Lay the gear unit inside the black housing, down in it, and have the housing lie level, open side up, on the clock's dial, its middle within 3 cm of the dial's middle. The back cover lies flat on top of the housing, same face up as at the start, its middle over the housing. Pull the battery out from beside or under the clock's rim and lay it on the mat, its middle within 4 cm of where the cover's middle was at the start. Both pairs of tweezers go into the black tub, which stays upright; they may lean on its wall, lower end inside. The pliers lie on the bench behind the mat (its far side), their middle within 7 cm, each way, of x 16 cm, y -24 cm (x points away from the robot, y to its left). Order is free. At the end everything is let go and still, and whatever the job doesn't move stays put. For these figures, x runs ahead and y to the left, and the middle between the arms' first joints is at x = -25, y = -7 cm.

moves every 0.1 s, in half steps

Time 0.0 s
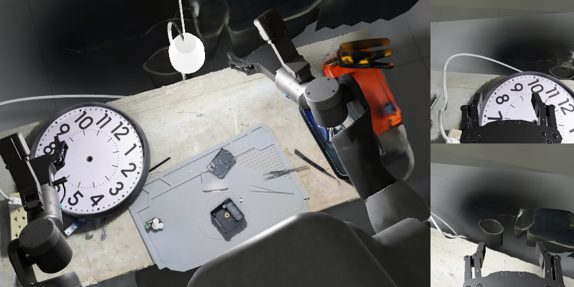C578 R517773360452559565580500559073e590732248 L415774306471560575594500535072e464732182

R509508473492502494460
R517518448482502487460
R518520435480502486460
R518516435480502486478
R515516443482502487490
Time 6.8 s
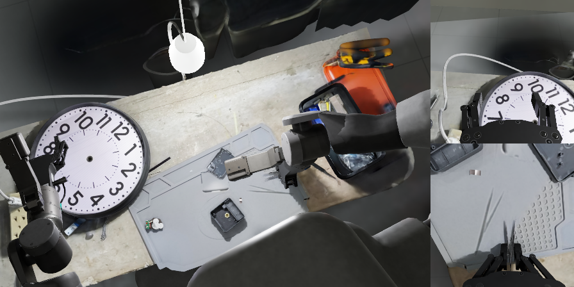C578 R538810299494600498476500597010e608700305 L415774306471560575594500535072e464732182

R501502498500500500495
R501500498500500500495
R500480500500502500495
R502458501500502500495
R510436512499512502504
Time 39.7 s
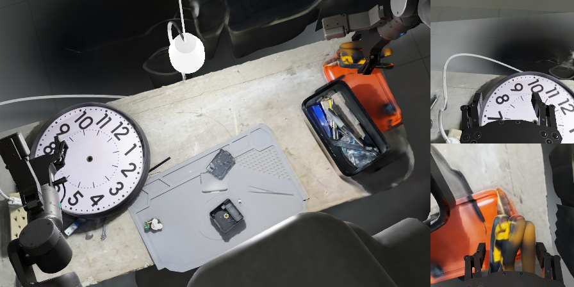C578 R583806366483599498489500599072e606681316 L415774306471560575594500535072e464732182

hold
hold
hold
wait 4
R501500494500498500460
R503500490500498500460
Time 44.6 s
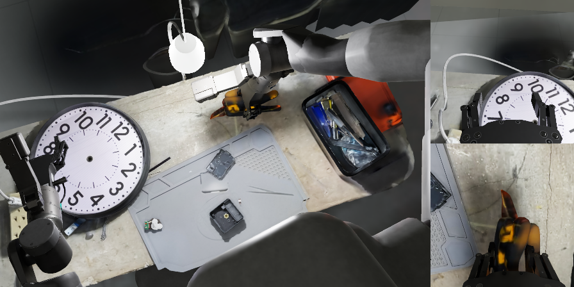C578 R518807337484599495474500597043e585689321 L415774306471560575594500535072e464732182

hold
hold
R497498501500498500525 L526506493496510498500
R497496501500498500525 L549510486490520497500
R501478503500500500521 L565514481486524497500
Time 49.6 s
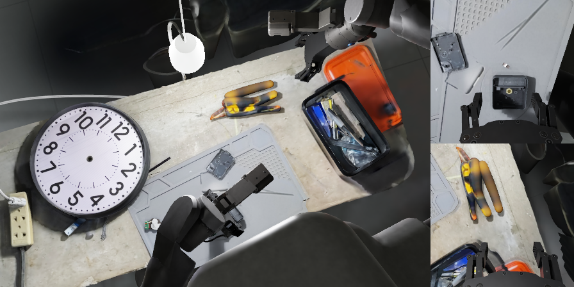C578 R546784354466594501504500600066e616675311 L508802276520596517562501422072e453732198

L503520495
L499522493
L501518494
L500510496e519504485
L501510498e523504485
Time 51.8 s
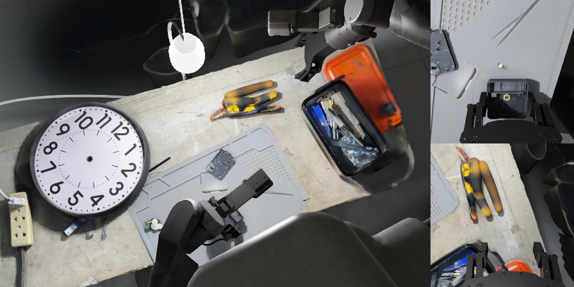C578 R546784354466594501504500600066e616675311 L508806274521597515561499421056e456733195

L463444520502512501490e460492518
L438440530502520501490e438484532
L426458537504520502490
L425476539504520502490
L429486532501520503490
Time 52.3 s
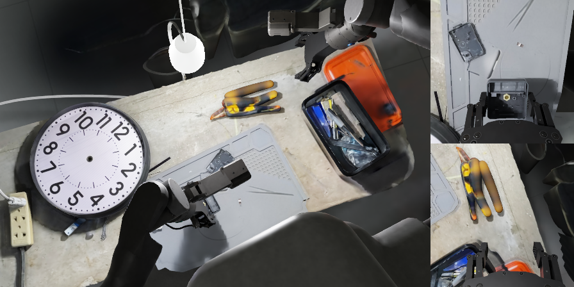C578 R546784354466594501504500600066e616675311 L495796280524596511546499411056e443729202

L426492533503518504490e436466535
L426496533502520501490e433462536
L422500533502520505490
L425500530501520503490
L430500528500520500490e452460534
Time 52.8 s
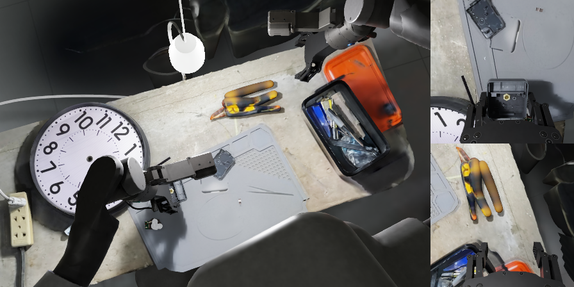C578 R546784354466594501504500600066e616675311 L478795287527596507528499404056e431721209

L424500532501518503490e450456538
L421500535502520505490
L427500531501520503490
L428500529501520503490
L428500529499520502490e470456539
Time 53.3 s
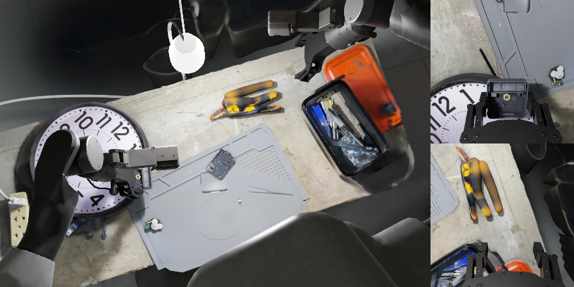C578 R546784354466594501504500600066e616675311 L461795294527596502509500400056e423713217

L428500529499520502490e471452546
L420500532502520505490
L428504529501518503490
L432506529500518500490
L438506527500518500490e497468547
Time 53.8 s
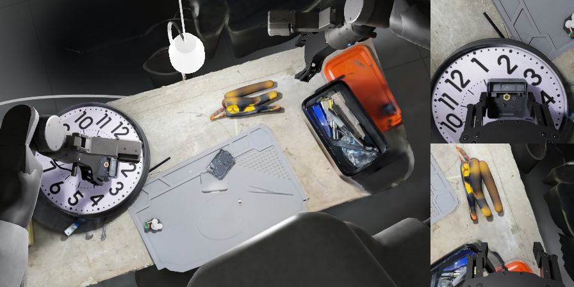C578 R546784354466594501504500600066e616675311 L444796301527596498490500401056e420706227

L461504516499510502490e494468535
L464508514500508504490
L471514515500510500490
L471514515500508500490
L476510513e505484527
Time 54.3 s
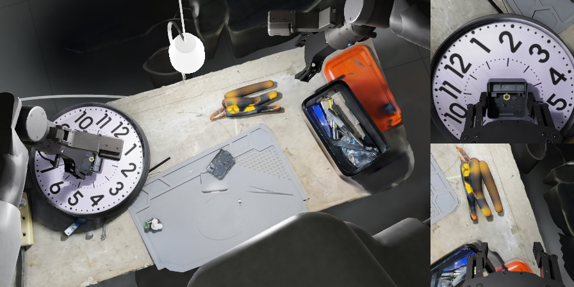C578 R546784354466594501504500600066e616675311 L437798304526596495482500402056e421702234

L482508509502504501490e502482523
L482504505
L492508503
L496510505
L496514505500502500490
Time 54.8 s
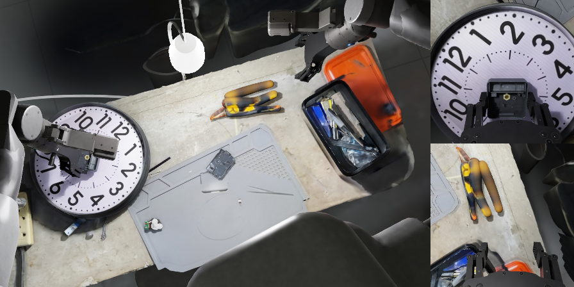C578 R546784354466594501504500600066e616675311 L434801305526596495480500402056e422700238

L496516503e509494518
L497512501e505490516
L493504501
L495502502
L496502500
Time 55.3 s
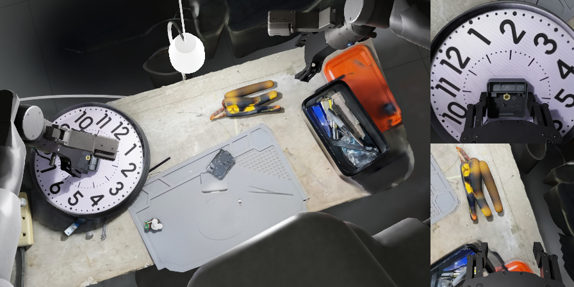C578 R546784354466594501504500600066e616675311 L434803305526596495479500402056e423699240

L496502500
L497502501
L497502501
L496500500
L496500500
L497500501499500502514
L497498501499500502514
L504478495500500500512
L512460488
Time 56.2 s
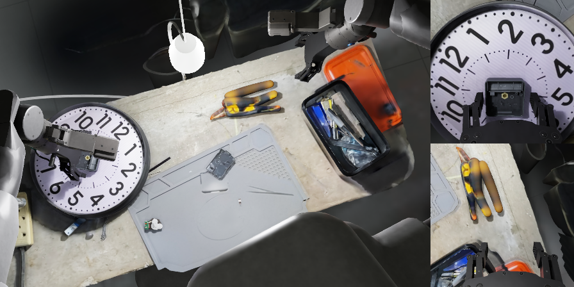C578 R546784354466594501504500600066e616675311 L434800304525597494479500402069e421698238

L531462473502496501500
L548472461503494504500e457474452
L549482459e468476466
L544490455499498502500
L550494453501494503500
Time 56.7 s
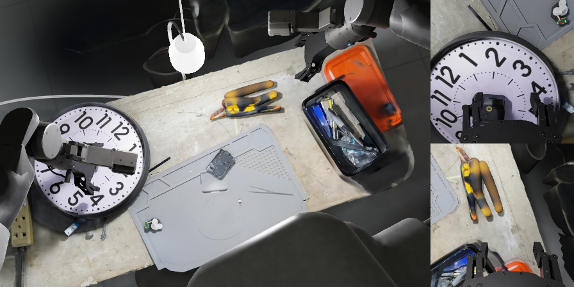C578 R546784354466594501504500600066e616675311 L443795295522597497485501401069e413693228

L553498450499496502500
L555502447499496502500
L557502448499496502500
L555502447499496502500
L553504450499494502500
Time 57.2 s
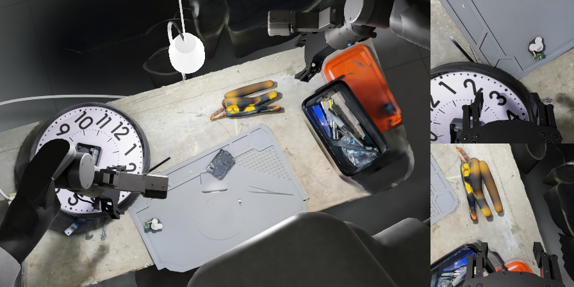C578 R546784354466594501504500600066e616675311 L456795284519598499491501400069e410694221

L554508449499494502500
L551510451
L532506467
L523510476498498499500
L522514477
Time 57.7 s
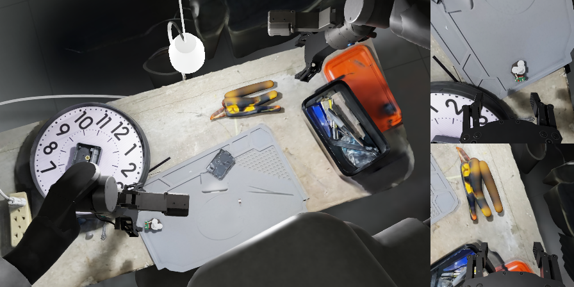C578 R546784354466594501504500600066e616675311 L464797276518598500494501400069e410696217

L526516475499498502500
L523512480
L521508484
L514510489
L510514494
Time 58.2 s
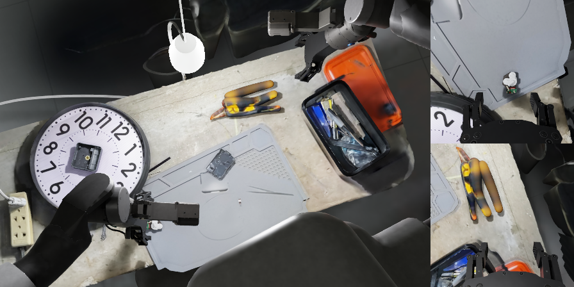C578 R546784354466594501504500600066e616675311 L468800272517598500495501400069e411698216

L507516495
L505516494498498499500
L507512495
L506506496
L505502498
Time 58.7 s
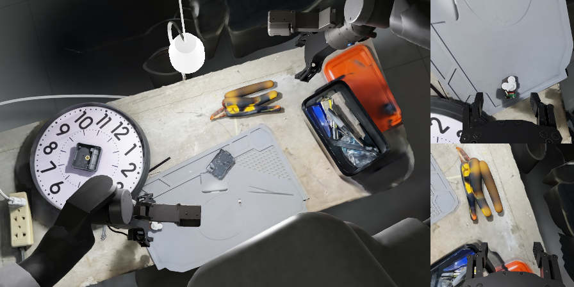C578 R546784354466594501504500600066e616675311 L468803271517598499496500400069e412700217

L504502497
L504500497
hold
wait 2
L502506496500498500467
L504512495500496500467
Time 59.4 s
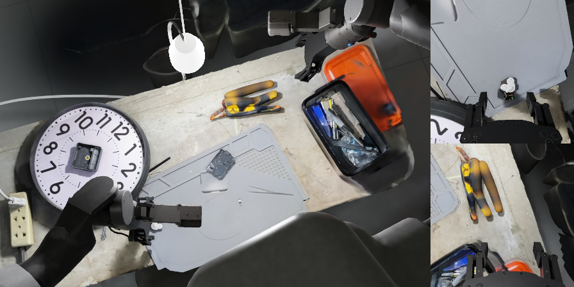C578 R546784354466594501504500600066e616675311 L469804271517598499497500400058e412700217

L504510497500496500478
L501510498500496500495
L500512500
L501510498
L500510500
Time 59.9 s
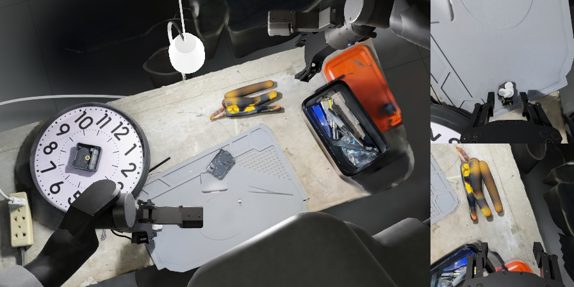C578 R546784354466594501504500600066e616675311 L469807270518598500499500400037e413702216

L500514500
L500512500
L500510500
L499510502
L498510499
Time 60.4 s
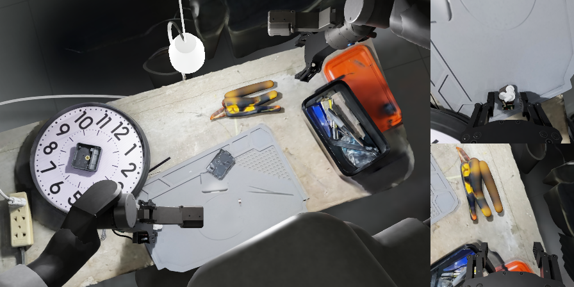C578 R546784354466594501504500600066e616675311 L470809270518598500499500400037e414703217

L498508499
L500500500
hold
L500498500
hold
L500500500500500500464
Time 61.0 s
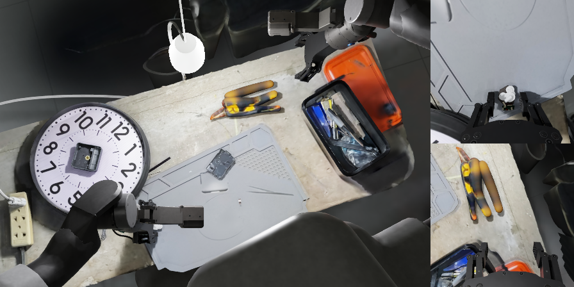C578 R546784354466594501504500600066e616675311 L470809270518598500499500400030e414703217

L498502499500498500464
L498502499500500500477
L498502499500500500477
L496478503500496500477
L493456505500494500490
L480446523502482501490
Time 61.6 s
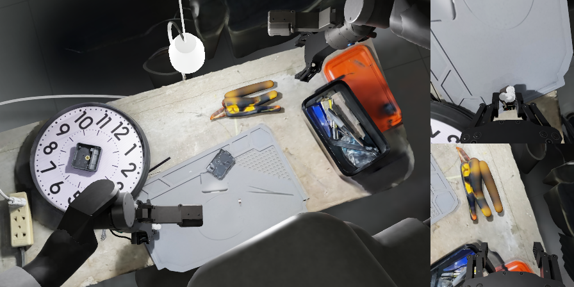C578 R546784354466594501504500600066e616675311 L469804270518598500504499400024e413701215

L469446536502470501490
L463458540503466499490
L461470539503464499490
L459482538502464501490
L462488537500464500490
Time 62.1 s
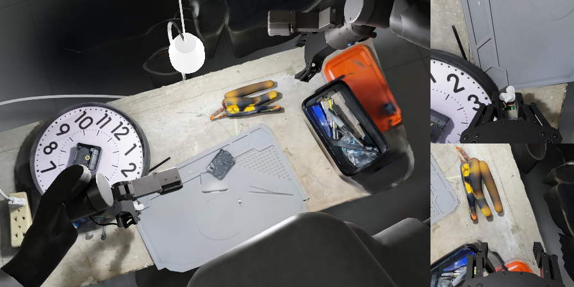C578 R546784354466594501504500600066e616675311 L460796279517598506535500406024e411699212

L460492536500462500490
L459496538502462501490
L462498537502464501490
L464500536500464500490
L464500536500464500490
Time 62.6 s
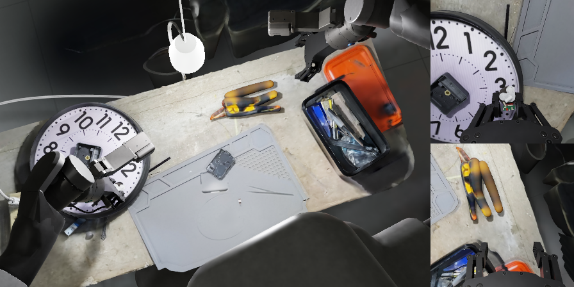C578 R546784354466594501504500600066e616675311 L451795287514598511561500421024e412702211

L462500537500464500490
L462500537500464500490
L462502537500462500490
L464504536500462500490
L464504536501464498490
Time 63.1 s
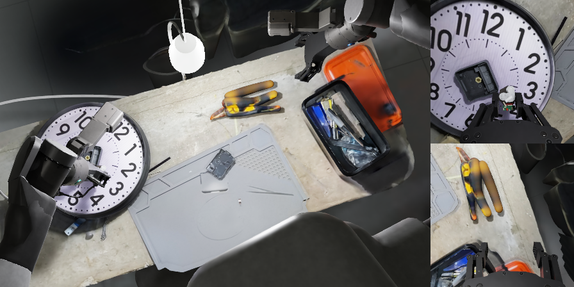C578 R546784354466594501504500600066e616675311 L440795298509599515586500448024e417708213

L466504532501466498490
L469506527500468500490
L479506521500476500490
L485506517501482498490
L484506514501484498490
